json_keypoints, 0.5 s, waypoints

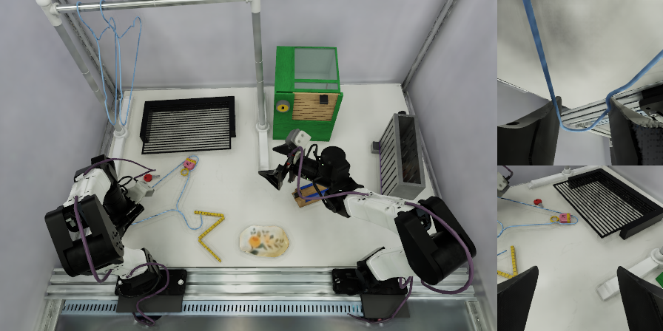R 298 -37 190, 48 87 -7, 87 -49 -1, 84. L 151 427 53, -11 8 -99, -61 -79 0, 51. Camera -174 -13 980, 50 4 -87, 0 -100 -4
{"right": {"points": [239.9, -142.2, 197.9, 252.7, -12.3, 190.3, 343.4, -62.7, 189.5]}, "left": {"points": [163.9, 417.4, 172.1, 128.9, 398.9, 53.4, 172.1, 455.2, 53.1]}}

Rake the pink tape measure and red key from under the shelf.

{"right": {"points": [239.1, -141.7, 198.4, 252.7, -11.8, 190.2, 343.3, -63.1, 189.6]}, "left": {"points": [145.0, 424.0, 171.9, 120.3, 420.4, 53.5, 139.3, 444.3, 52.8]}}
